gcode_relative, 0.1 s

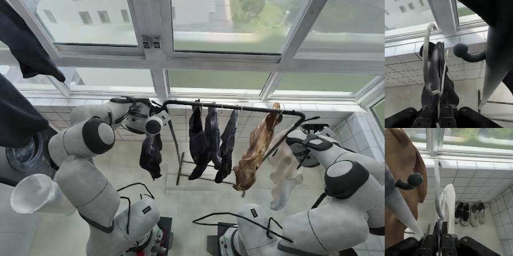R 585 -613 1159, 60 -13 -79, 0 -99 16, 6. L 627 281 1112, 56 16 -81, 3 -98 -18, 5. Camera -2 21 2218, 48 2 -88, 9 -100 2

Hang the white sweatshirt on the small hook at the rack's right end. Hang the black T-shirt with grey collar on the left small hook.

T1 G91 G1 X0.4 Y2.7 Z-0.1 A0.0 B0.0 C0.0 S0.2
T2 G91 G1 X0.1 Y-3.1 Z-0.3 A0.0 B0.0 C0.0 S0.0
